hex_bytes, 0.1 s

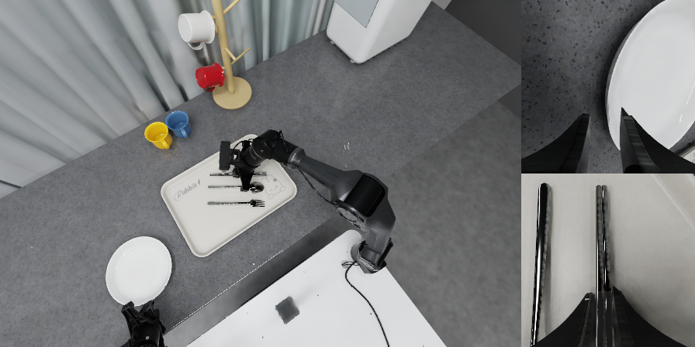R -82 744 284, -45 89 -3, 0 3 100, 10. L -284 701 -109, -30 82 48, -42 -57 71, 23. Camera 760, 0 93 36, 100 0 0

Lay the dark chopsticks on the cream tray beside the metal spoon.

7F880780F8157F77FBFFF7FC8038038098027E7C87
